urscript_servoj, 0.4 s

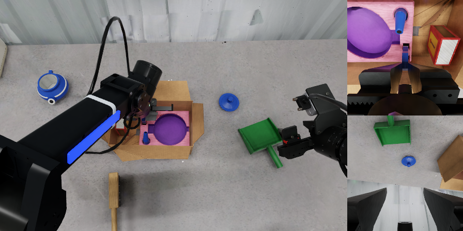R joints -21 63 51 -45 -17 -25, 281 -309 250, 56 10 -82, -16 99 1, 61. L joints -30 129 96 -41 -7 -22, 429 23 86, 26 -4 -96, 13 99 -1, 10. Camera 139 -20 740, 38 -6 -92, -12 -99 1
servoj([-0.3624, 1.1053, 0.8941, -0.7816, -0.3003, -0.4444]) # right
rq_move(88) # right
servoj([-0.5308, 2.2517, 1.6818, -0.7099, -0.1237, -0.3797]) # left
rq_move(228) # left

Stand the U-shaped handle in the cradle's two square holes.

servoj([-0.3624, 1.1051, 0.8941, -0.7803, -0.3003, -0.4443]) # right
rq_move(84) # right
servoj([-0.5296, 2.2748, 1.6633, -0.6757, -0.1215, -0.3760]) # left
rq_move(255) # left
